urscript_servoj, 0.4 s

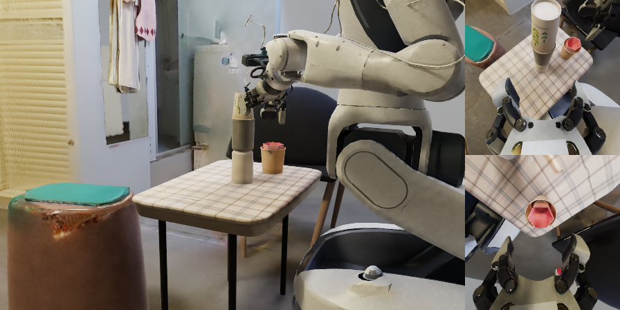R joints -35 -42 15 -105 -26 9 87, 368 -179 178, 3 3 -100, 74 -68 0, 101. L joints 118 -78 -78 -131 74 -26 -48, 326 82 250, 58 -58 -57, -67 -74 7, 108. Camera -102 1144 343, 42 -88 -20, -90 -43 1
servoj([-0.6194, -0.7347, 0.2671, -1.8276, -0.4539, 0.1553, 1.5150]) # right
rq_move(52) # right
servoj([2.0636, -1.3668, -1.3640, -2.2830, 1.2944, -0.4470, -0.8396]) # left
rq_move(37) # left

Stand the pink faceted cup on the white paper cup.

servoj([-0.6326, -0.7625, 0.1765, -1.7480, -0.4717, 0.1422, 1.4014]) # right
rq_move(71) # right
